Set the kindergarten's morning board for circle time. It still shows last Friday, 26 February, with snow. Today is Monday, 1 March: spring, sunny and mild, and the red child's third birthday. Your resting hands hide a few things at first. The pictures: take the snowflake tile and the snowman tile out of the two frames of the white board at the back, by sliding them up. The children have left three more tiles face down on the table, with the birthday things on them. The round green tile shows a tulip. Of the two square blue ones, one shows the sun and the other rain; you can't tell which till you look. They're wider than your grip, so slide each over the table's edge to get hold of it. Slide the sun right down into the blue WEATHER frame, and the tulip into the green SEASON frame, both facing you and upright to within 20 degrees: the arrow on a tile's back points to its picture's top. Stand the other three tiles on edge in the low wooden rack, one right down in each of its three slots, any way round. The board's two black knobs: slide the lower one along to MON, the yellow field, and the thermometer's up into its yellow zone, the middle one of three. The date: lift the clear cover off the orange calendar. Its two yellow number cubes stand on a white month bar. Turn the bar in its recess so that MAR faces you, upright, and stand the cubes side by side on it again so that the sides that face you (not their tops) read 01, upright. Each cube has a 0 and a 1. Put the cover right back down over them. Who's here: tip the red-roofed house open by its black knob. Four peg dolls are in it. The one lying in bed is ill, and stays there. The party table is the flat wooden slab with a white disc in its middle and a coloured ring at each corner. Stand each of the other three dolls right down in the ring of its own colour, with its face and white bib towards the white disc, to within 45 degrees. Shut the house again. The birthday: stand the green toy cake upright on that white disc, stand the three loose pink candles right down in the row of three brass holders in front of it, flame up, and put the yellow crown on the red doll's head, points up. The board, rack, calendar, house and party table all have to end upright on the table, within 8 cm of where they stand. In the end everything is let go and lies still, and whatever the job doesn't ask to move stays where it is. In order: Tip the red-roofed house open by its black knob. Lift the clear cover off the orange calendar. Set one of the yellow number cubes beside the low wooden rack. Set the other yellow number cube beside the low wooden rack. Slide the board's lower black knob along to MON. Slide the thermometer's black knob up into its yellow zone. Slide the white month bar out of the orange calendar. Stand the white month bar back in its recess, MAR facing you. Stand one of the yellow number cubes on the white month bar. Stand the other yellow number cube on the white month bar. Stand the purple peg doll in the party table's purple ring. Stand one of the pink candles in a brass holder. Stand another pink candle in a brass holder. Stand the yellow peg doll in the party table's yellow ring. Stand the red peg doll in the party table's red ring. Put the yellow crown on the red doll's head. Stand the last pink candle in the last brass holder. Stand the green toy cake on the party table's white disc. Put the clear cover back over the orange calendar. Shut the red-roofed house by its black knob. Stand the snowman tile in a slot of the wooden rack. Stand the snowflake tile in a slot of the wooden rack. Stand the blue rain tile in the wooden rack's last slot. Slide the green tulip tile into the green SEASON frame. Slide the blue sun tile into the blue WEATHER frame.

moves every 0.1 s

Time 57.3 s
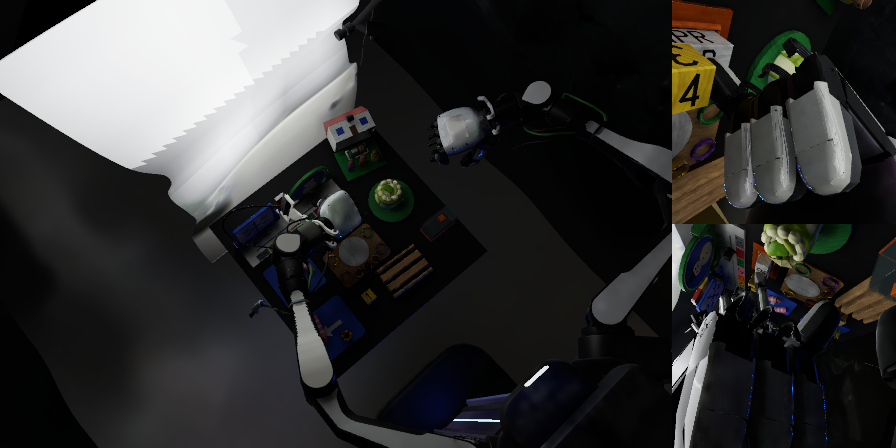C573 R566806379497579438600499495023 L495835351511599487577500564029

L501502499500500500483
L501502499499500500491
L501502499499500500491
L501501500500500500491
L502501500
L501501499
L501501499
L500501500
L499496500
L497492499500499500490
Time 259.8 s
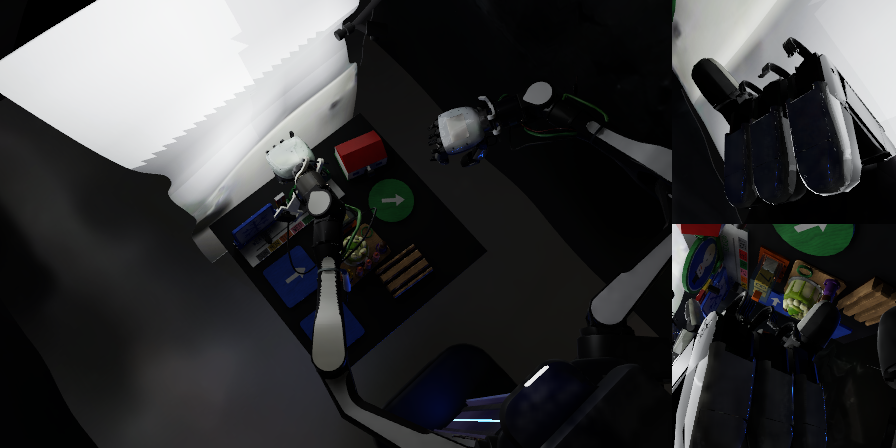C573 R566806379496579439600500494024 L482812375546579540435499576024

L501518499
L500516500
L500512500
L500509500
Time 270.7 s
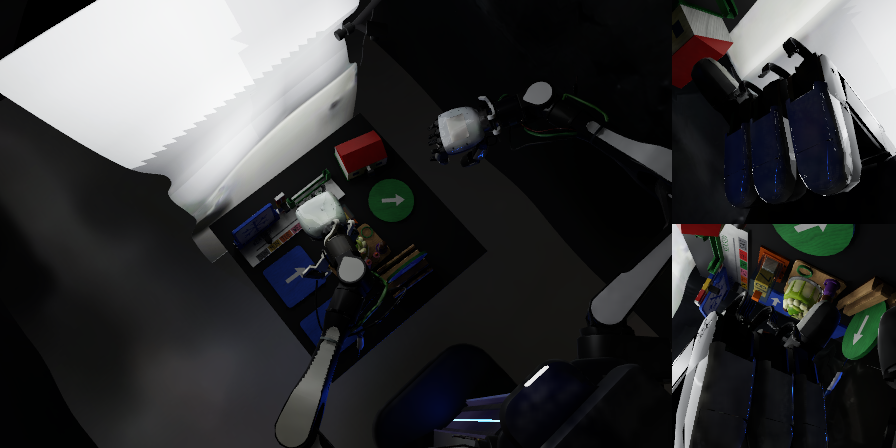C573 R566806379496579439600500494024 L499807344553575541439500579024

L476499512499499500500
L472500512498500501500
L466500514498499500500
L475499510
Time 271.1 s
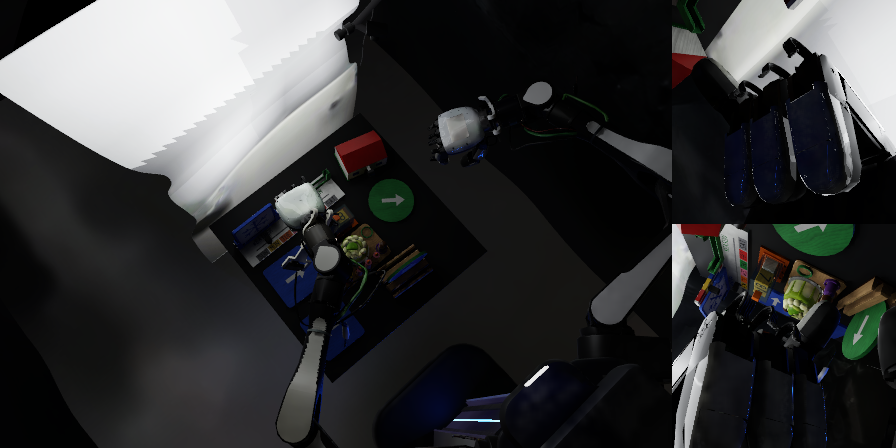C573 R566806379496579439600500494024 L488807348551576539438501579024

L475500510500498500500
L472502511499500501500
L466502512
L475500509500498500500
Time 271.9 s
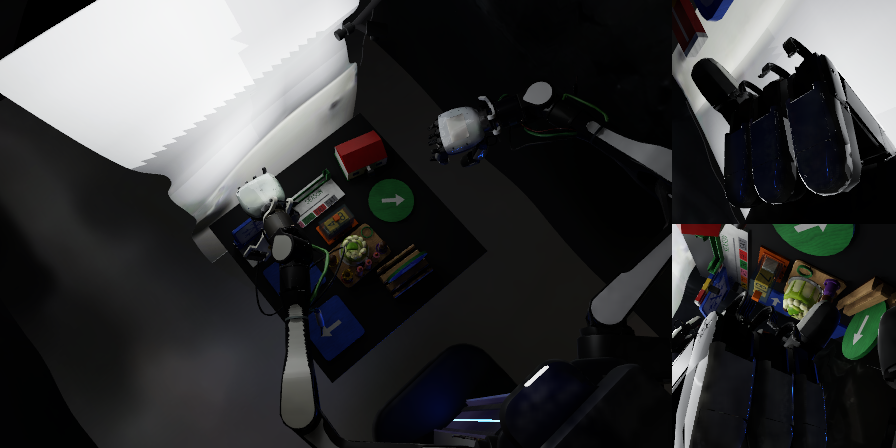C573 R566806379496579439600500494024 L467809353548579538437501578024

L484503506
L493502504
L495502504
L494502503500500500500
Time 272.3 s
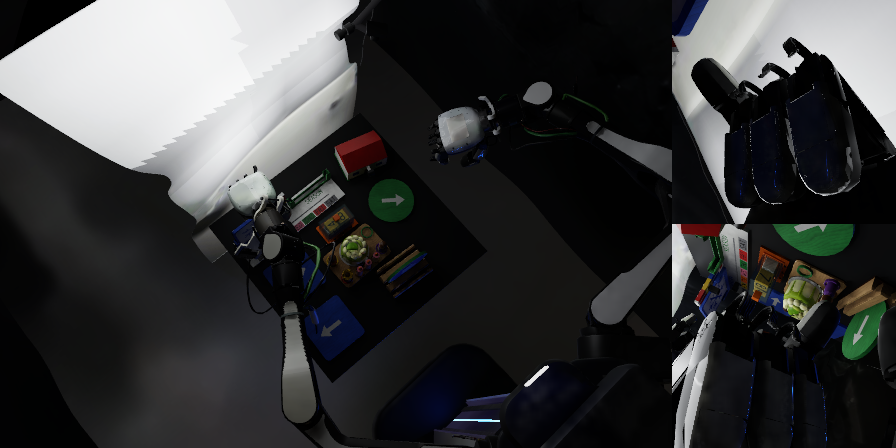C573 R566806379496579439600500494024 L462809354548579538437501577024

L493502503
L494502502
L495501503500500500500
L495501503
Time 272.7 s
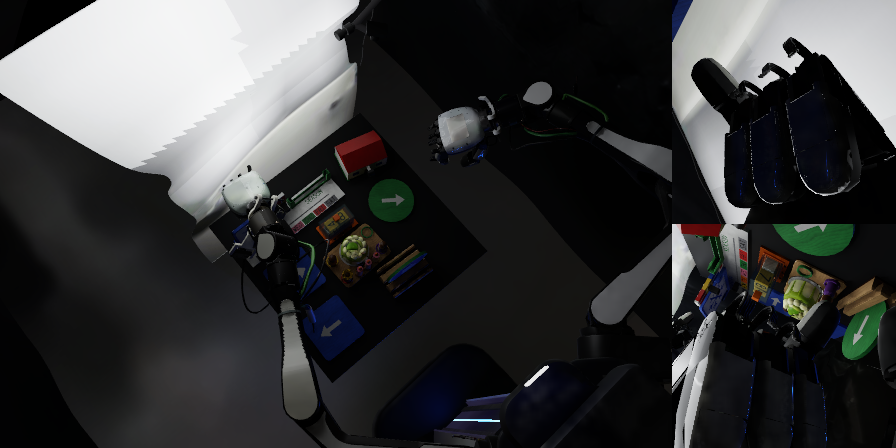C573 R566806379496579439600500494024 L459810355547580538436500577024

L496501503500500500500
L498501502
L501501502
L502501502
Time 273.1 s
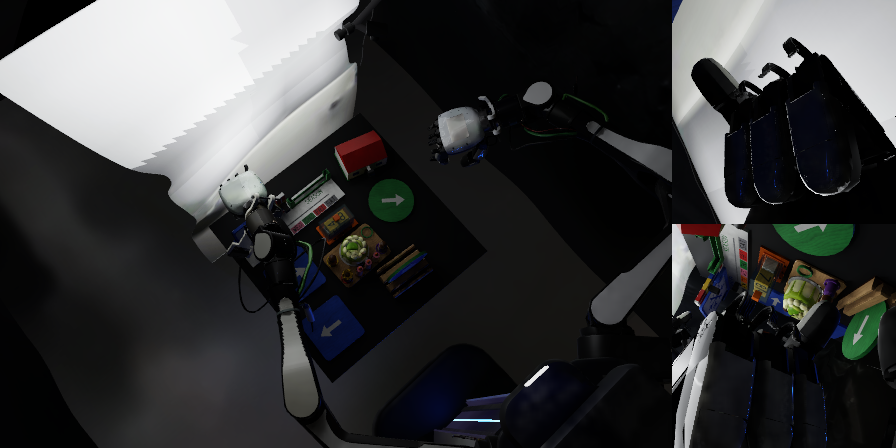C573 R566806379496579439600500494024 L458810355547580539436500577024

L502500502
L502500501
L502500501
hold
hold
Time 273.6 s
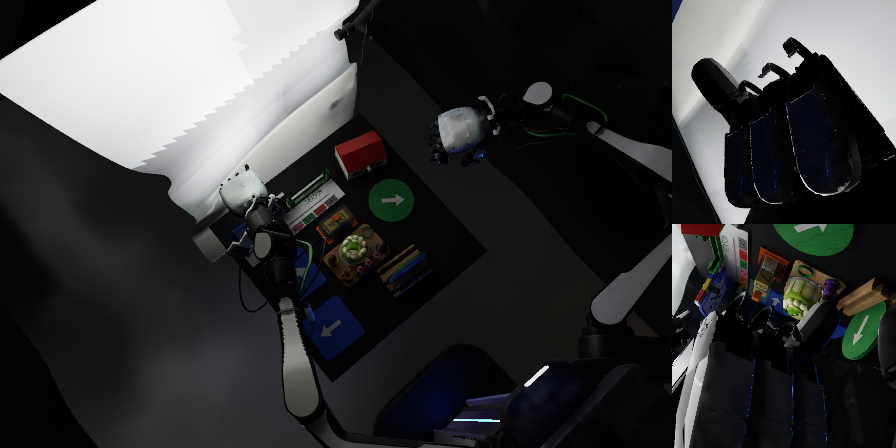C573 R566806379496579439600500494024 L458810355547580538436500577024

hold
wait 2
L500504500
L500508500
L500514500
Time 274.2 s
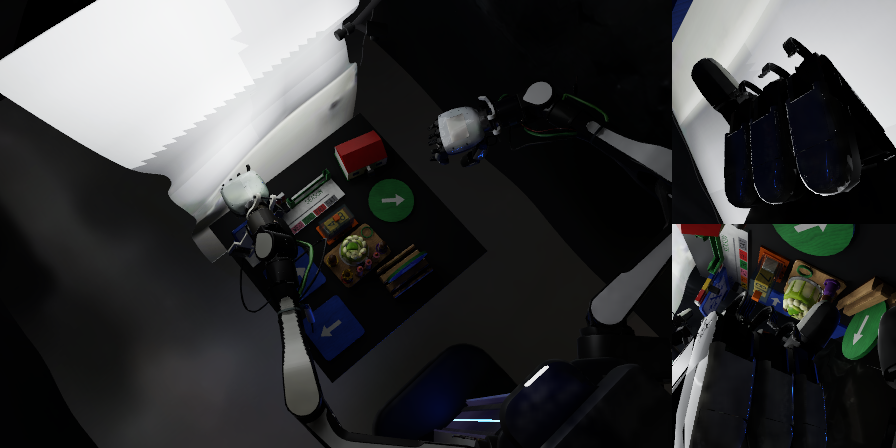C573 R566806379496579439600500494024 L459812355547579539436500577024

L499516499
L499515499
L499510499
L499508500
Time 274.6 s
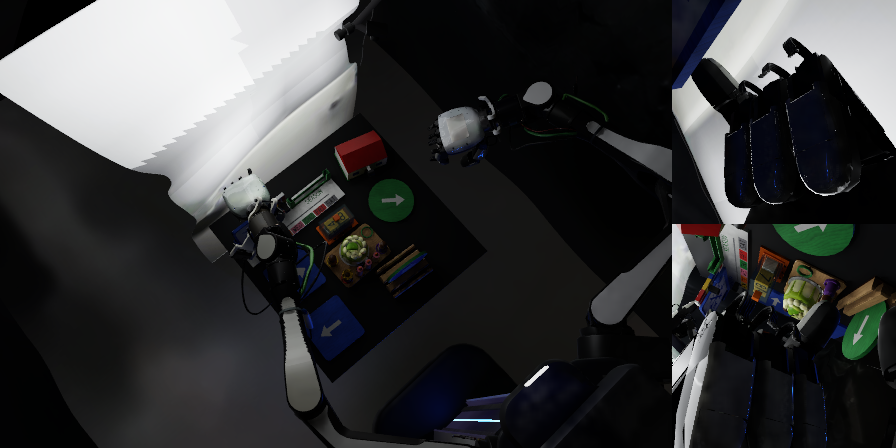C573 R566806379496579439600500494025 L459817355547579538436500577024

L499508500
L499508499
L499508499
L499505500
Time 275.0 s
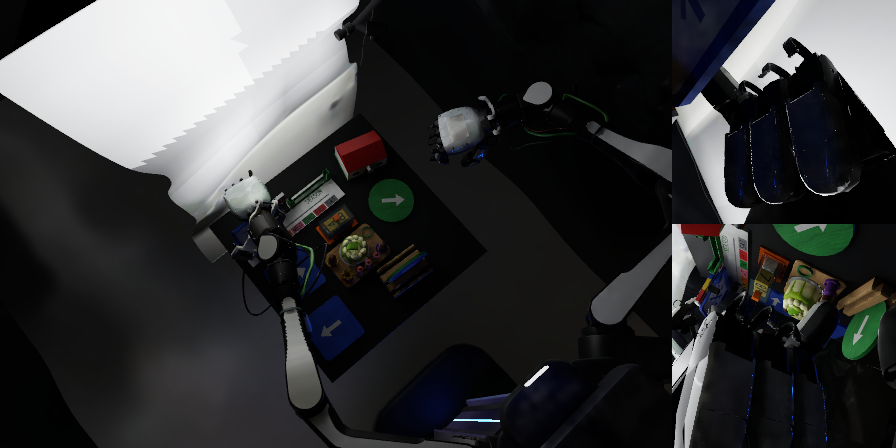C573 R566806379496579439600500494025 L459820355547579538437500577024

L499504500
L499503500
L499503500501499501475
L499502499500499501475
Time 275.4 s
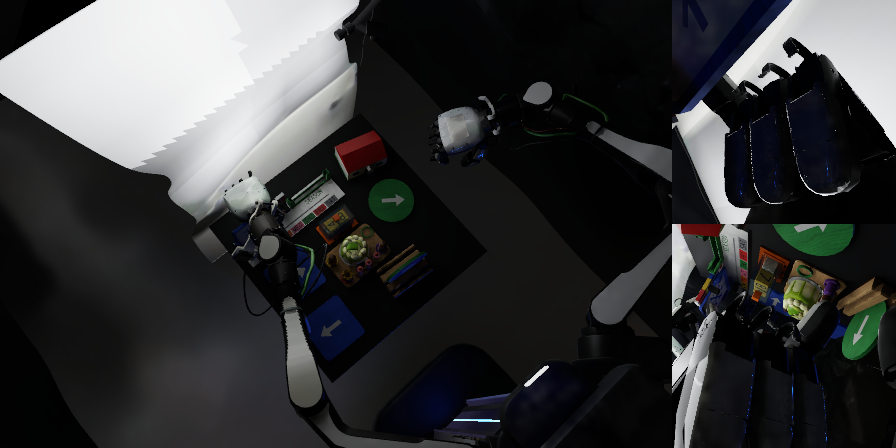C573 R566806379496579439600500494025 L459820356547579540436499577011

L498501498499500501486
hold
hold
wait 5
L498496499
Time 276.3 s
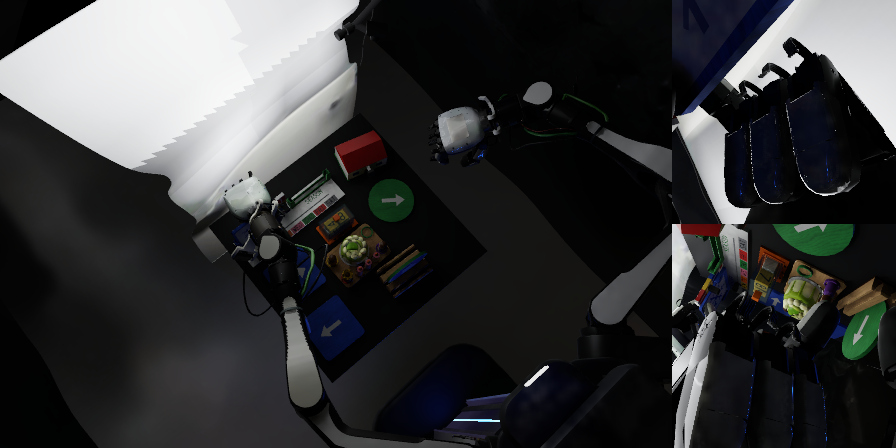C573 R566806379496579439600500494025 L459820356546580539436500577006

L497491498
L497480498
L499471500
L499463500
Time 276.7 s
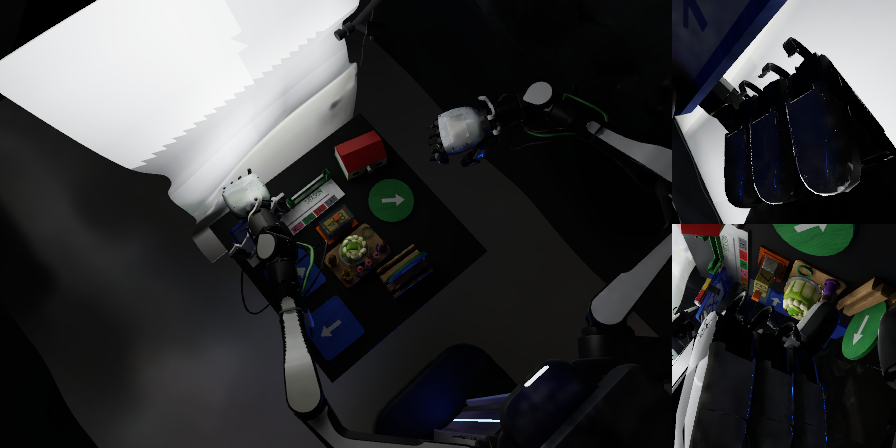C573 R566806379496579439600500494025 L459814355547580537436501577006

L498461498
L501457489
L505455480
L518458473
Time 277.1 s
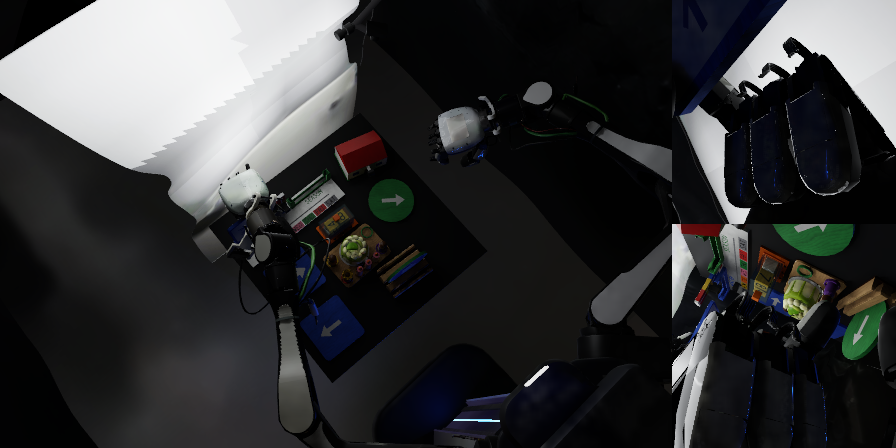C573 R566806379496579439600500494025 L461798350547580538436501577006

L530463471502500500498
L536475475
L535484480
L534489483501502501498
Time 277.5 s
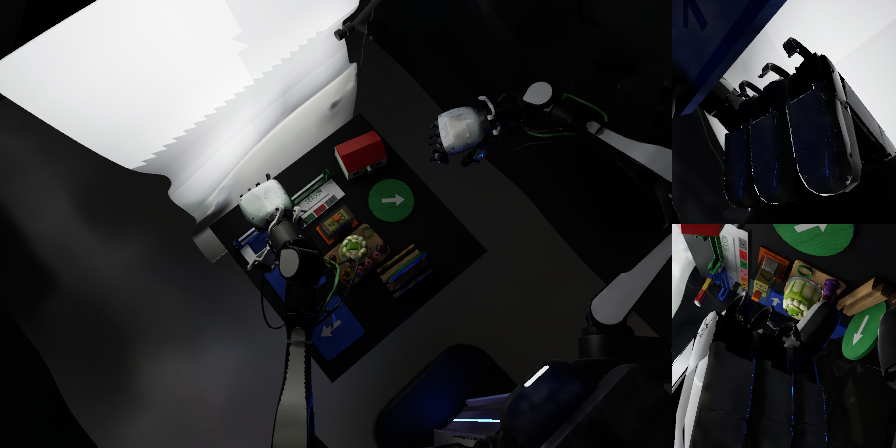C573 R566806379496579439600500494025 L474790342547579539436500577006

L521493489
L522496491
L528498491500501501498
L536499489
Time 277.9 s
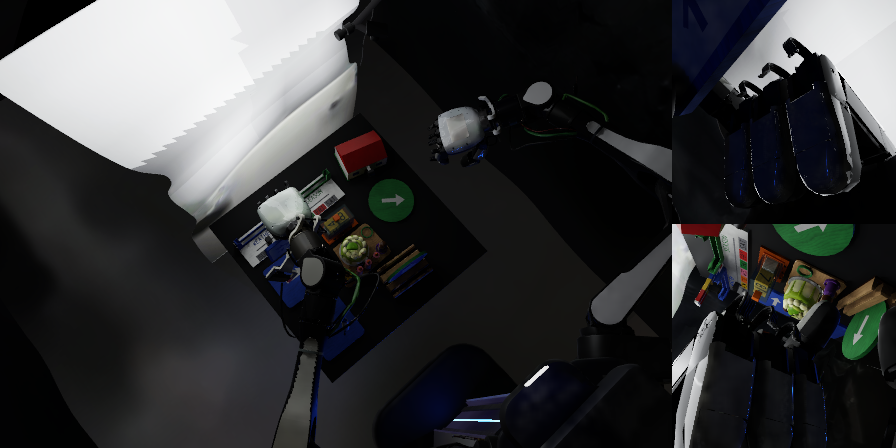C573 R566806379496579439600500494025 L484789338547579539436500577006

L526499493
L527500495
L530501495500501501498
L538503495500503501498
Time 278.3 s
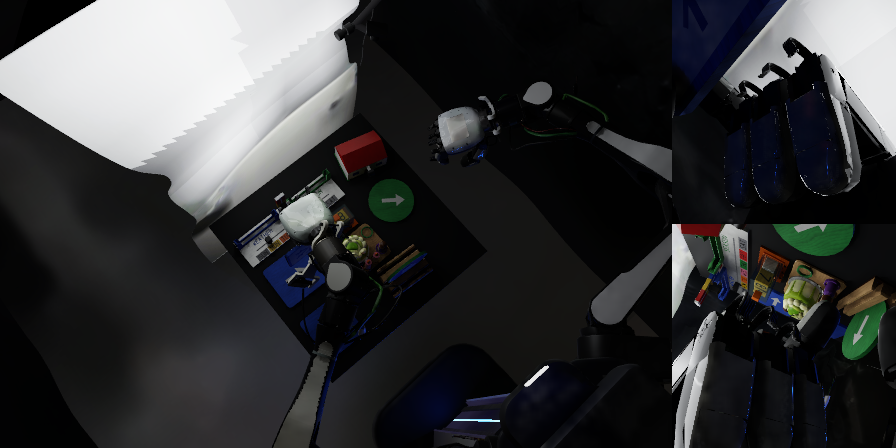C573 R566806379496579439600500494025 L494789335547579539436500577006

L532502497500504500498
L532503498500503501498
L534505497
L541507497
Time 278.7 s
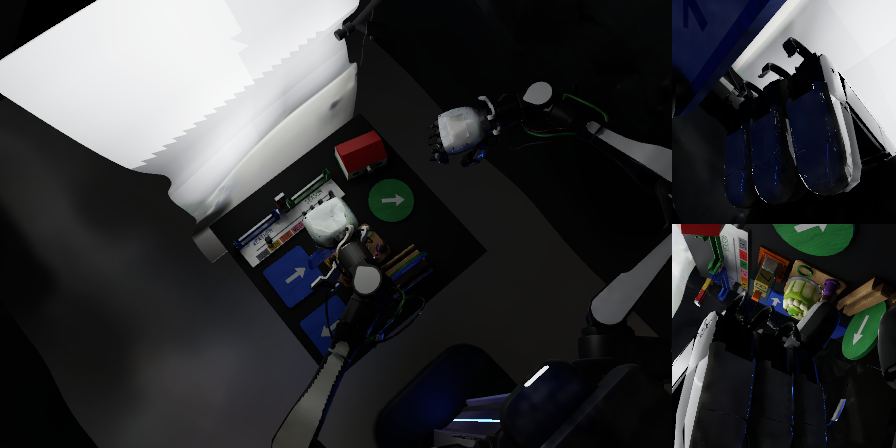C573 R566806379496579439600500494025 L506791333547579539437500577006

L530505498500504501498
L529506499500504501498
L532509500
L538511499
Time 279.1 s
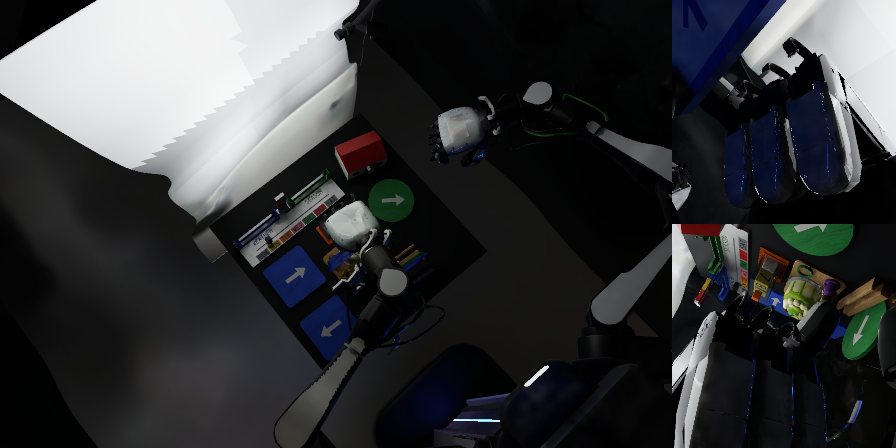C573 R566806379496579439600500494025 L516794333547579539437500578006

L531507500500503500498
L530509501500504501498
L532512502
L536516501
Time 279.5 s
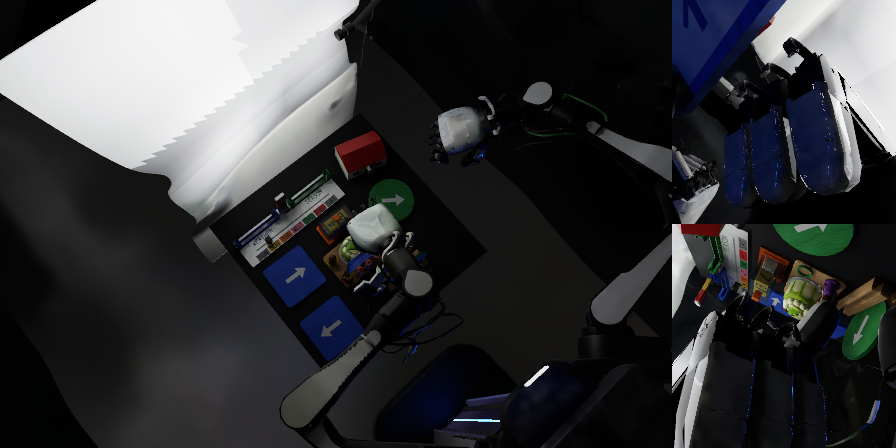C573 R566806379496579439600500494025 L527799333547579538438500578006

L531510501500503500498
L528512504
L527515506
L526518505
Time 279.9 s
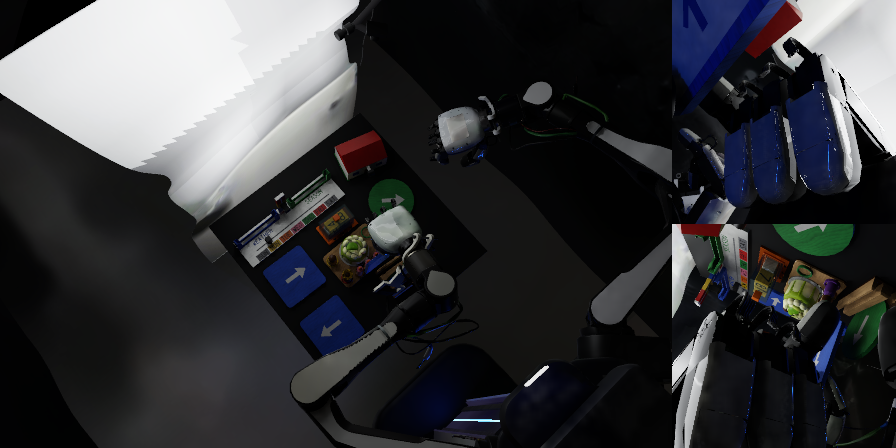C573 R566806379496579439600500494025 L537805333548579537439500579006

L525515505
L519512505
L513510505
L510508504
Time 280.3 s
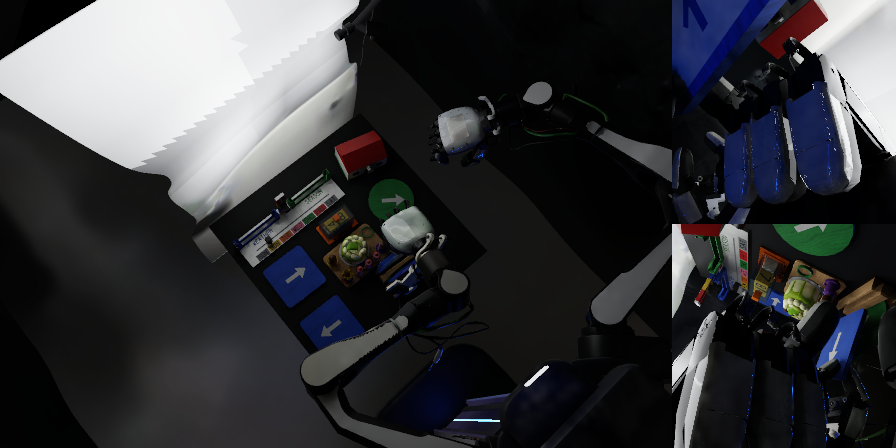C573 R566806379496579439600500494025 L543810335549579537440500580006

L508507504
L507506504
L506505504
L506505503
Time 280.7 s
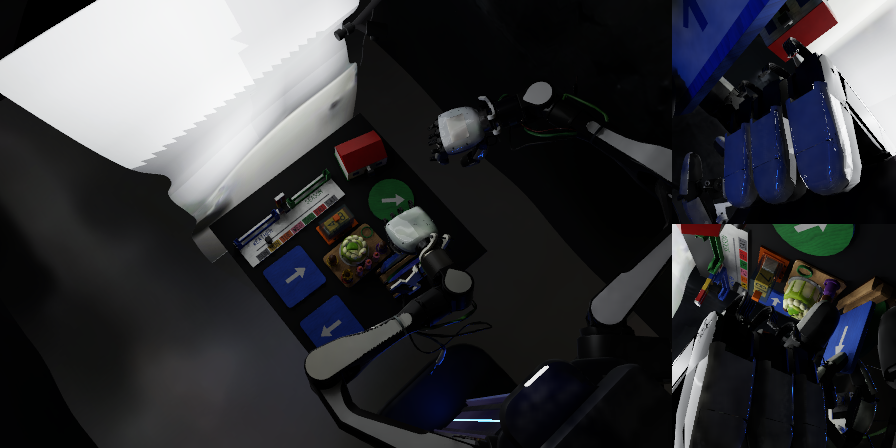C573 R566806379496579439600500494025 L545812335549579536440500580006

L504503503
L503502502
L502503502
L501501502
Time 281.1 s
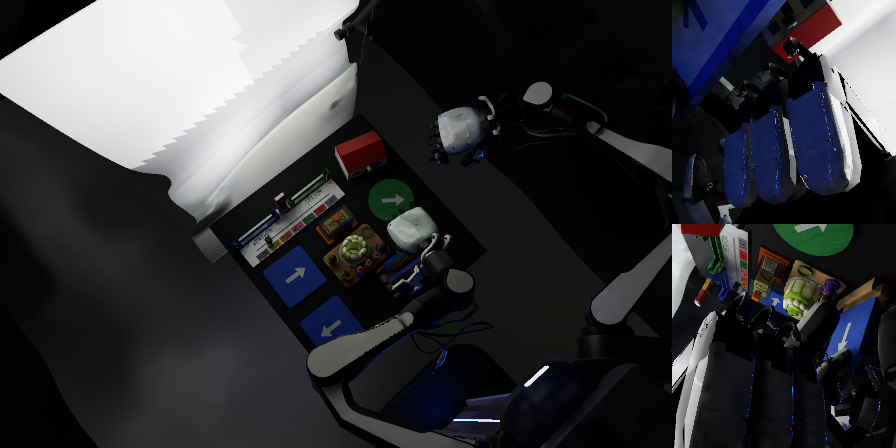C573 R566806379496579439600500494025 L546814336549580536440500580006

hold
L501499502
L501499502
L501499502
hold
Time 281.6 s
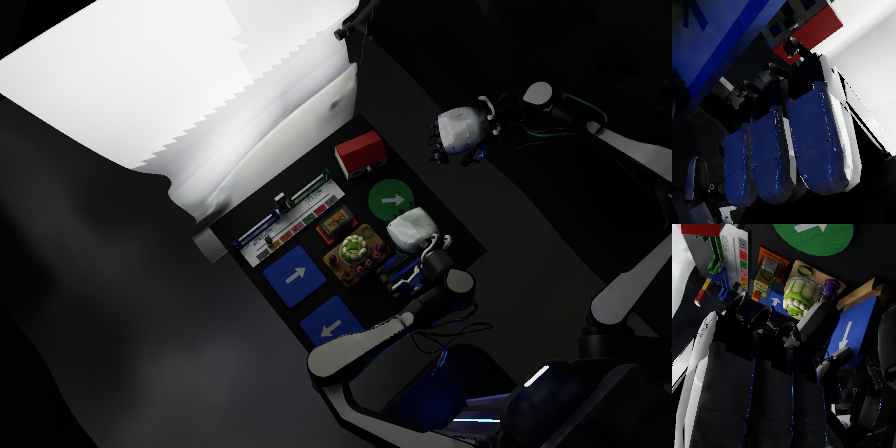C573 R566806379496579439600500494025 L546814336548580536440500580006

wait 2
L500501500499501500498
L500503499
L500504499498501500498
L499506499497500501498
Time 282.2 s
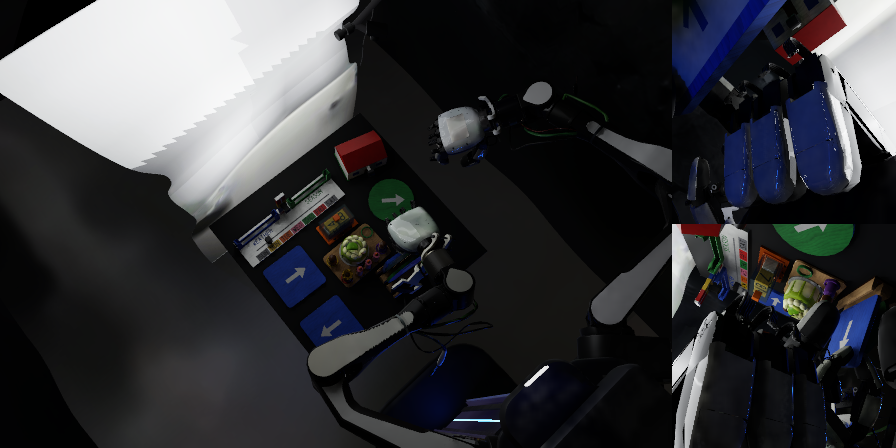C573 R566806379496579439600500494025 L546815336549580535441501580006

L499506500
L500505501
L501506500
L500508500
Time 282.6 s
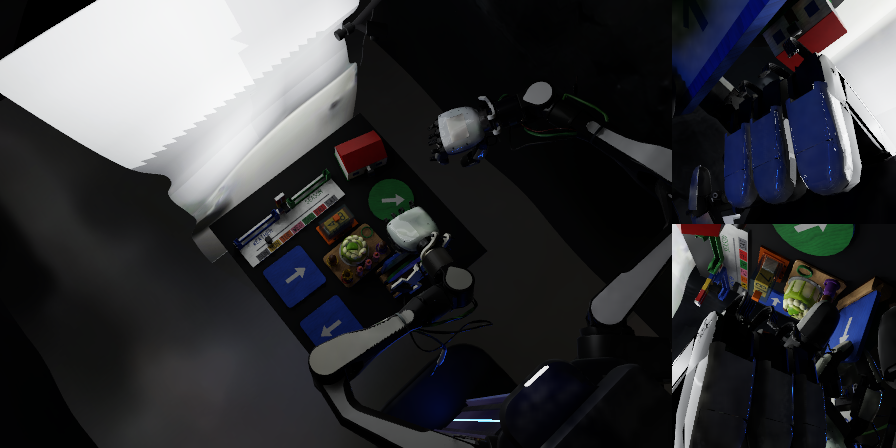C573 R566806379496579439600500494025 L546817336548581534440501580006

L501506499
L500506499
L500507499
L500507500
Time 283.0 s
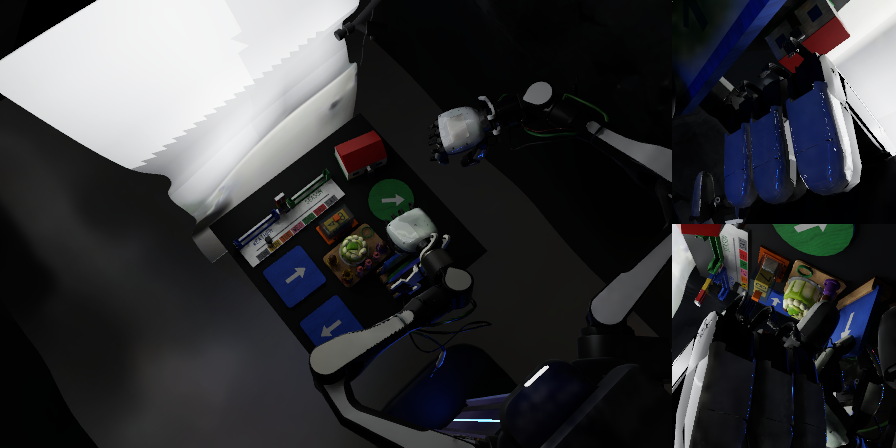C573 R566806379496579439600500494025 L546819336548581534440502580006

L500507499
L501505500
L500504499
L500503499
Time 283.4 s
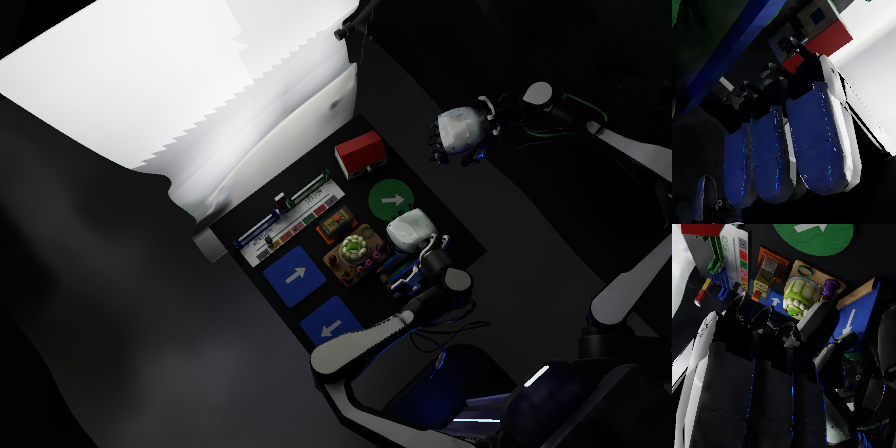C573 R566806379496579439600500494025 L546820336548581534441501580006

L500502499
L500502499
L500501499
L500501498
hold
L500501499500500499514
L500501499500500499513
L500501499500500500509
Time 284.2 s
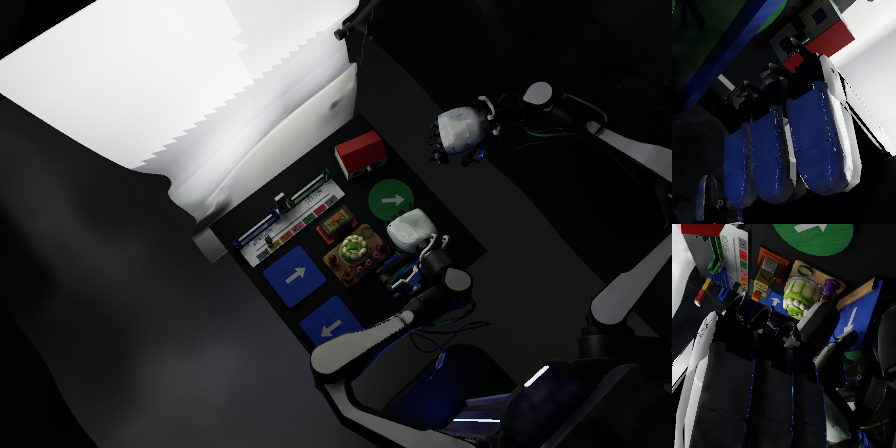C573 R566806379496579439600500494025 L546820336549580534441501581009

L500500500500500500506
L500500500500500500505
hold
hold
L498495500
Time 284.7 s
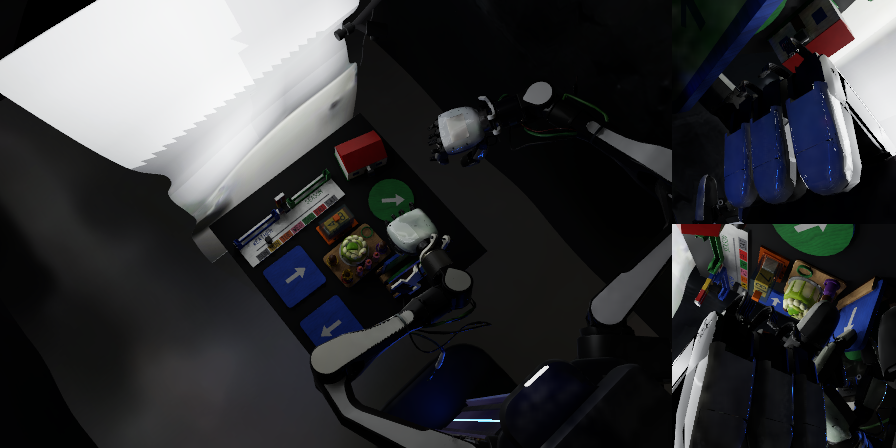C573 R566806379496579439600500494025 L547820336549580534441502581011

L496489499
L495476501502500500500
L494464505504499500500
L481462510510499497514
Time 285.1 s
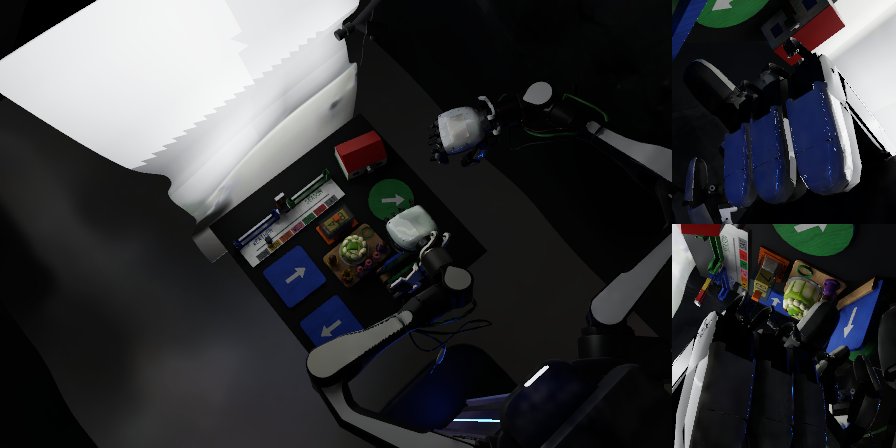C573 R566806379496579439600500494025 L546812337550579536441500581012

L468465514516499494514
L455483508512497495511
L450498501507495497508
L452505499505495497506
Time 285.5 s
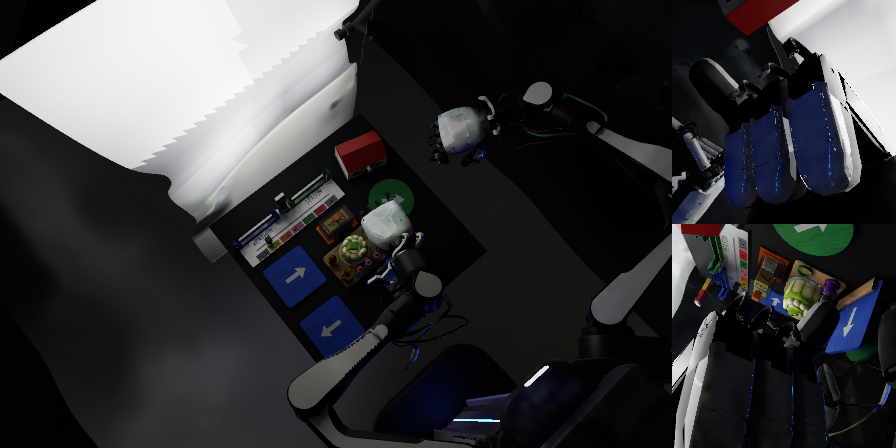C573 R566806379496579439600500494025 L533806340555568549439493579020

L464505498504497498505
L464507498503498500500
L461510498502498500500
L457513497502497499500
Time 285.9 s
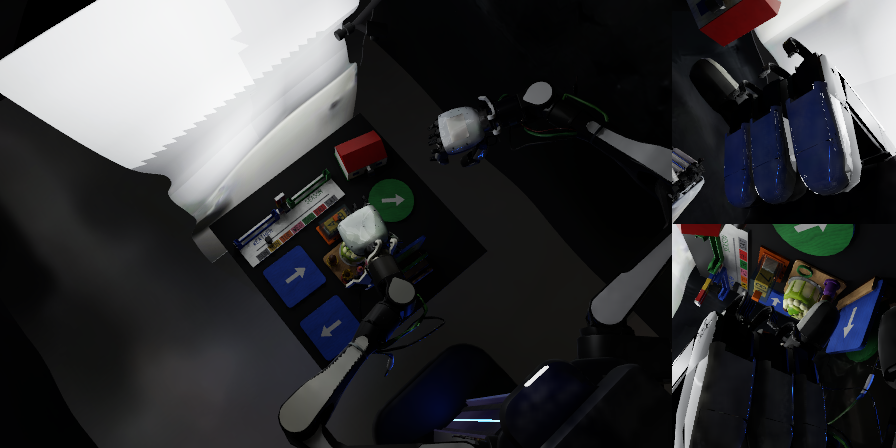C573 R566806379496579439600500494025 L521809340557564552438492578021

L464510497501497500500
L465512496500497501500
L465514498
L462518497
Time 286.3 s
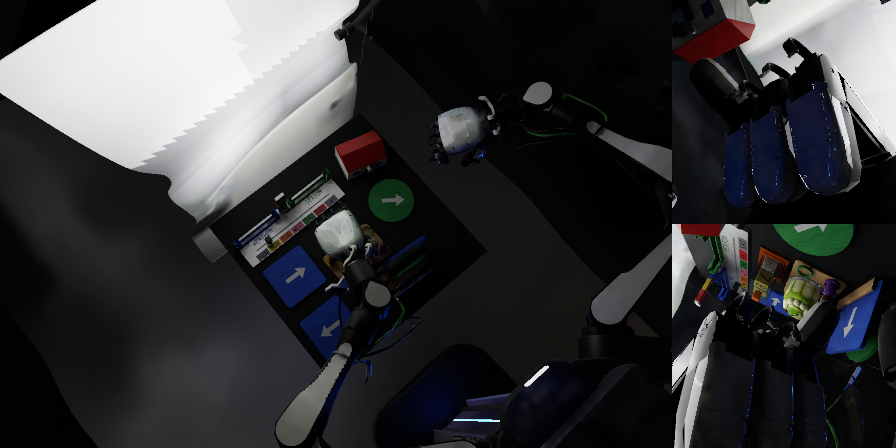C573 R566806379496579439600500494025 L510814339557562554436492576021

L468514497
L469515497498498501500
L469518498498499500500
L465522497497499501500
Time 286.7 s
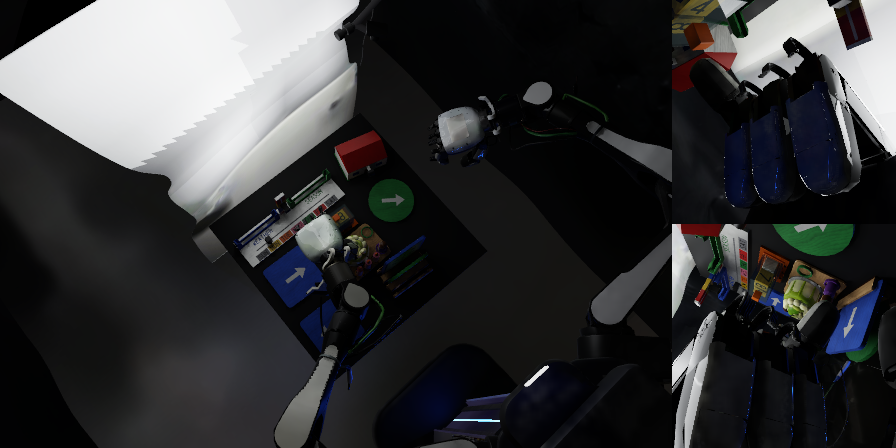C573 R566806379496579439600500494025 L499821339556563553435494576021

L471516497498499502500
L475518498497499501500
L479521498496500501500
L481522498496500501500
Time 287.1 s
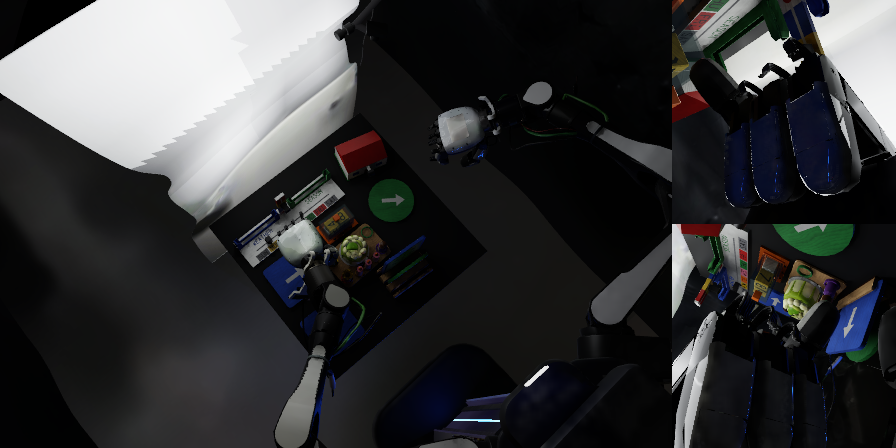C573 R566806379496579439600500494025 L489828337555566551434496575021

L486518500
L491514501498501500500
L493512500
L495510500498500500500
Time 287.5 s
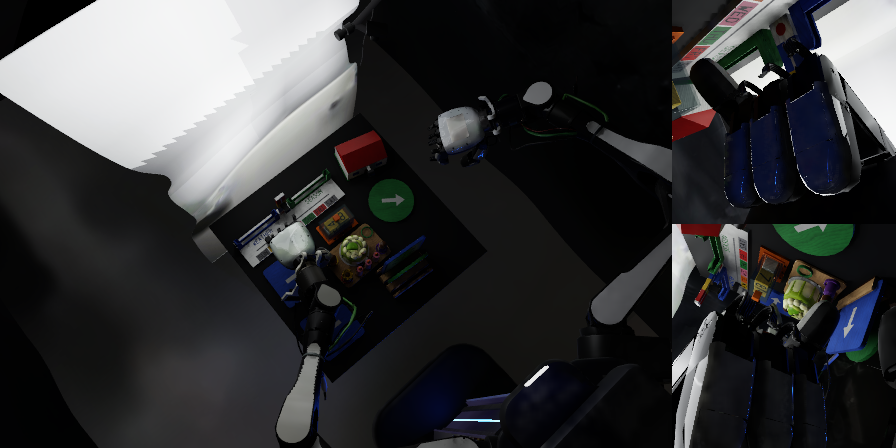C573 R566806379496579439600500494025 L485833337555567549434498575021

L496509499
L497507500
L496507500499500501500
L496507500
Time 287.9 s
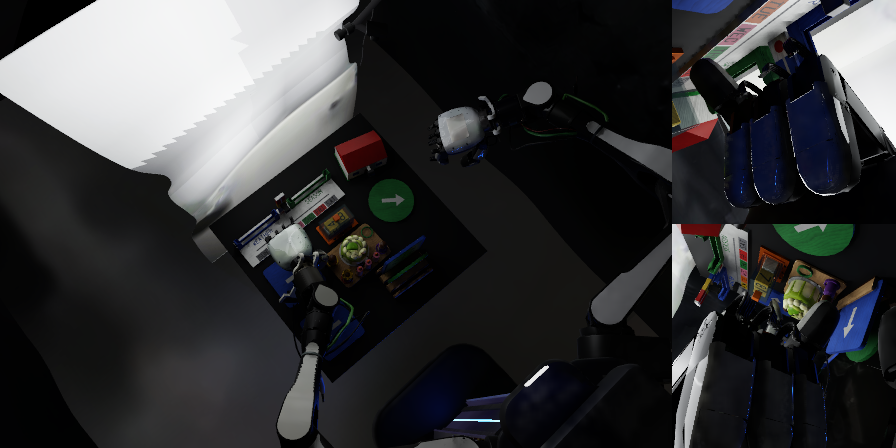C573 R566806379496579439600500494025 L484836336555568549434500575021

L497506500499501501500
L499504500
hold
hold
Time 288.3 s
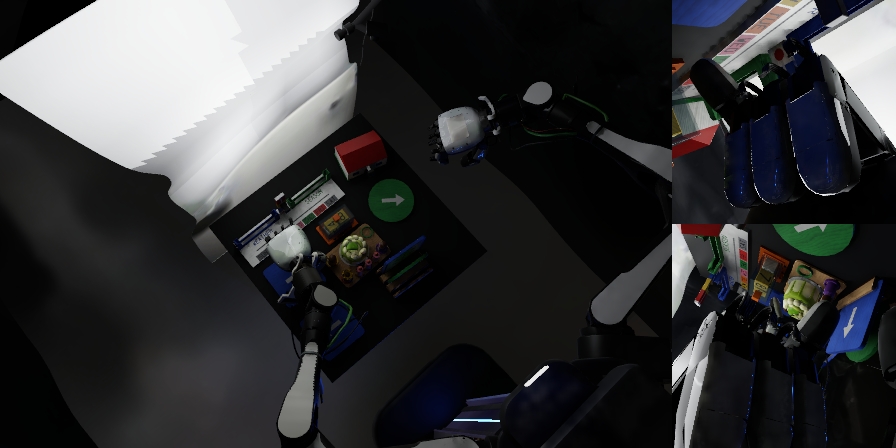C573 R566806379496579439600500494025 L483838336555569548434500575021

hold
hold
hold
L500499501500500500518
L499497502500499500518
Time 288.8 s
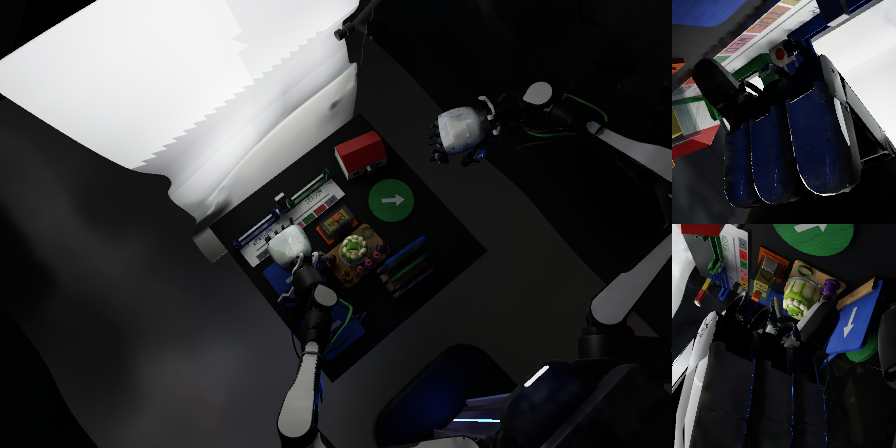C573 R566806379496579439600500494025 L483838336554569547434500575028

L499498502500499500514
L500498502500500500509
L500499501500500500506
L499499501501500500505
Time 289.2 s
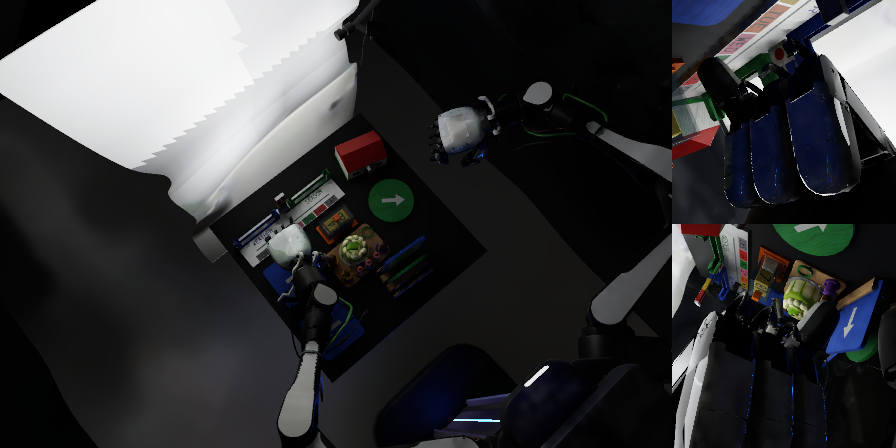C573 R566806379496579439600500494025 L483838336554569547434500575035

hold
hold
hold
hold
L500505499
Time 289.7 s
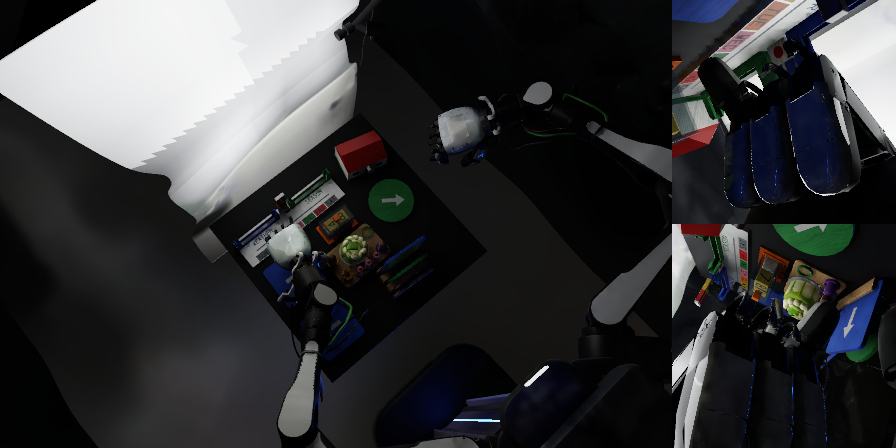C573 R566806379496579439600500494025 L483837337554569548434499575035

L500510498
L500515497
L501517498499500500500
L501513500
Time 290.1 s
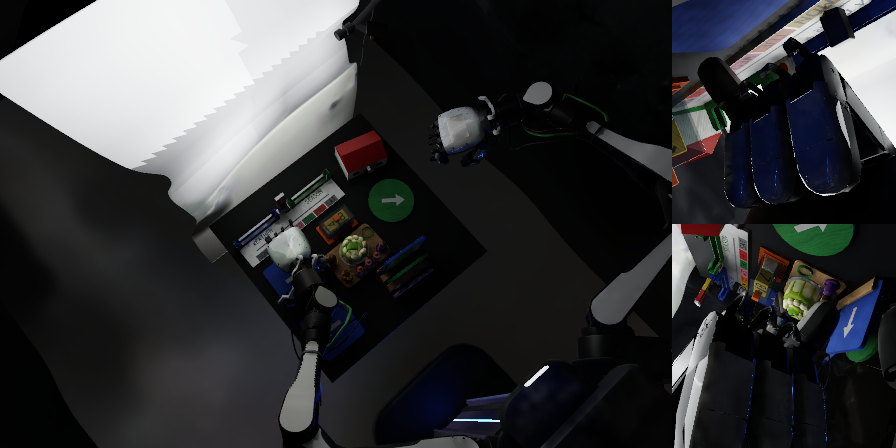C573 R566806379496579439600500494025 L483842336554569548434500575035

L502509500
L497504498
L494502495499500500500
L488502491
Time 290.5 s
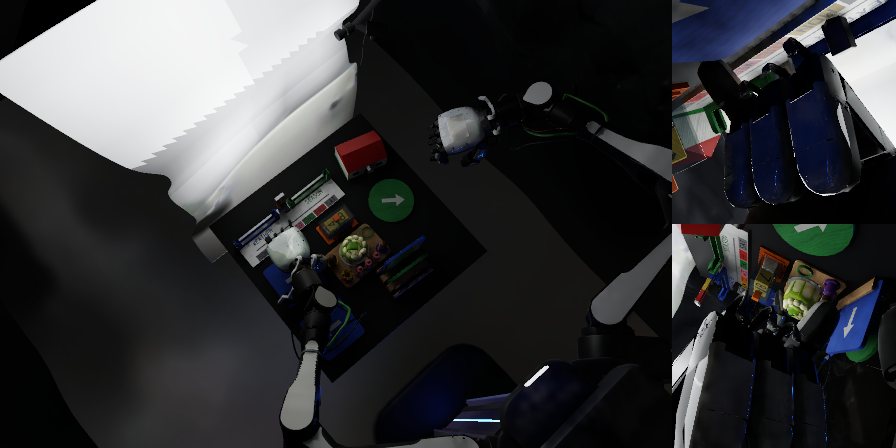C573 R566806379496579439600500494025 L482843336555568548434500575036

L484502487
L478502482
L472502477
L470502477498499503500
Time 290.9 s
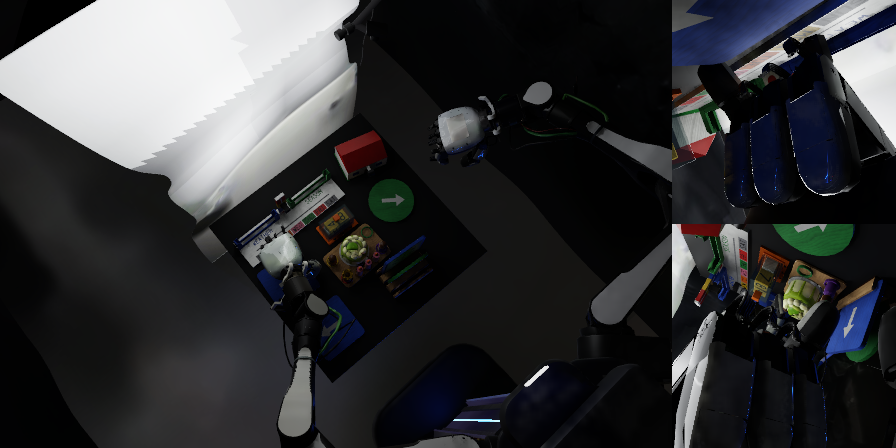C573 R566806379496579439600500494025 L478843332557567548435501576036

L470502478498499503500
L476501482498499502500
L480500484498499503500
L485500488
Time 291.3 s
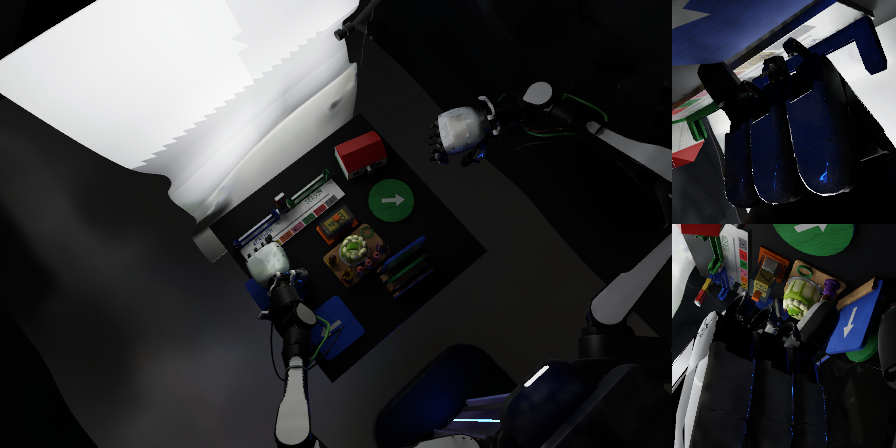C573 R566806379496579439600500494025 L471843327555568548434500575036

L490500492
L497495497
L502490500500500500500
L503485501
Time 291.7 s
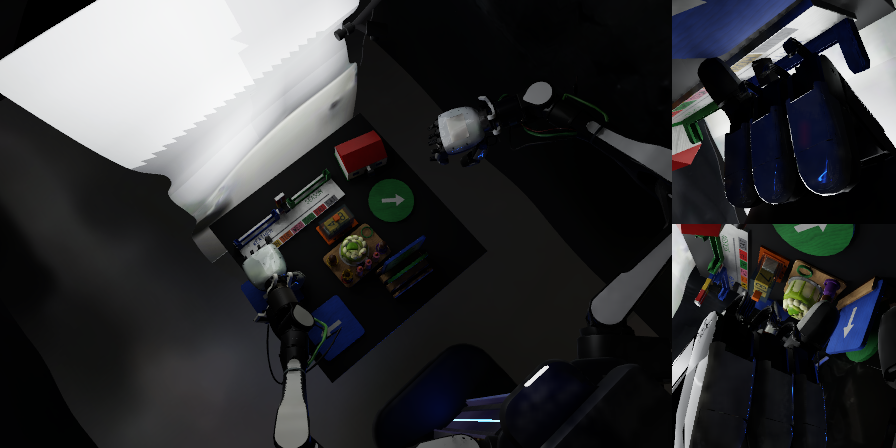C573 R566806379496579439600500494025 L469841326554570547434500575036

L503481502
L501487501
L500493500
L500498499
